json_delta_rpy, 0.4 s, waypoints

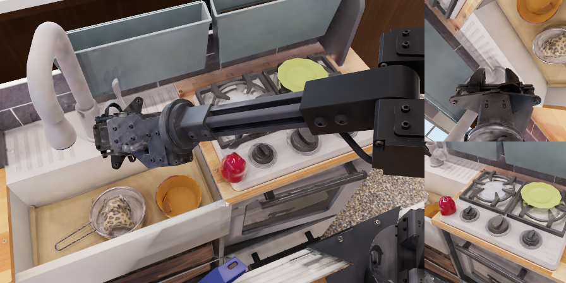R 316 258 76, 61 -2 -79, -62 61 -50, 35. Camera -10 258 501, 52 -21 -83, -38 -93 0

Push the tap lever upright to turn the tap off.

{"arm": {"position": {"x": -27.8, "y": 27.9, "z": -69.1}, "rotation": {"roll": 9.6, "pitch": 15.9, "yaw": -28.3}, "grip": 0.64}}
